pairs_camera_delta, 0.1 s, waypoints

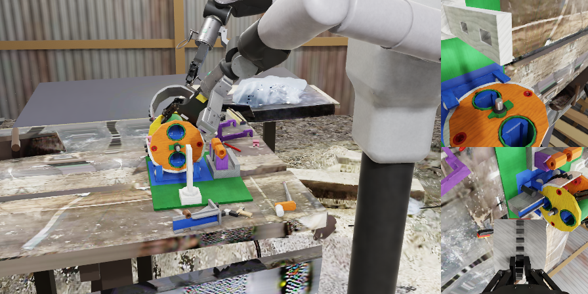R -96 -171 1423, -36 90 -23, 4 -24 -97, 11. L -114 -55 1243, -63 55 55, -78 -51 -38, 51. Camera 531, 0 -93 -36

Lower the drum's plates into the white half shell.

R: position x=+0 y=+0 z=+0 rotation rx=+0.0 ry=-0.3 rz=-0.7 grip=-11 | L: position x=+0 y=+0 z=-1 rotation rx=-0.4 ry=+0.2 rz=+0.3 grip=+5
